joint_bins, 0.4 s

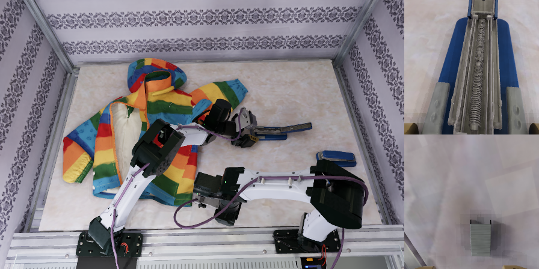R joints 69 92 54 -53 -3 0, 83 -63 31, -6 0 -100, 94 -35 -5, 33. L joints -39 146 97 19 42 21, 390 -184 11, 4 -93 -38, -100 -5 0, 59. Camera -150 8 953, 49 1 -87, -2 -100 -1

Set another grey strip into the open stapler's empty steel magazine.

128 128 128 127 128 128 86 128 128 128 128 128 128 120
